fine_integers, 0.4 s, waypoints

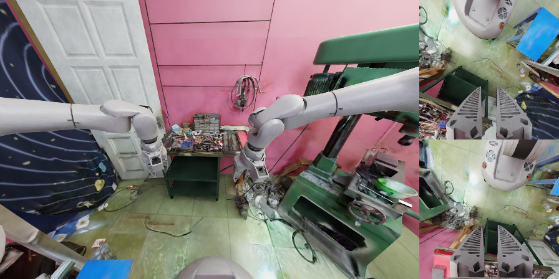R 451 -120 190, 25 5 -97, -21 98 0, 39. L 492 290 190, 22 13 -97, -50 86 0, 42. Base. Camera 46 24 649, 86 1 -50, 1 -100 0
45140,-12042,19039,-3052,28636,380,3942,49190,28956,19032,-7504,27873,1014,4155,0,0,0

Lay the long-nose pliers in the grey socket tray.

45136,-12043,19037,-3051,28638,380,4027,49185,28951,19030,-7504,27875,1013,4132,1982,-280,0
